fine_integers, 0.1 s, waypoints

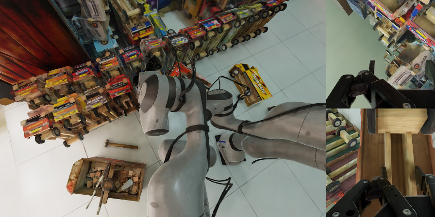R 375 53 227, 69 -24 -68, -47 55 -68, 43. L 409 337 459, 95 2 -31, -23 73 -65, 76. Camera 47 344 931, 28 -11 -95, -16 -99 7
37541,5305,22684,-10176,22210,-7430,4307,40937,33707,45894,-7247,17784,-4920,7562

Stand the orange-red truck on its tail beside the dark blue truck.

38585,8683,22684,-6856,21830,-4160,392,40906,33674,45812,-7241,17784,-4938,7561
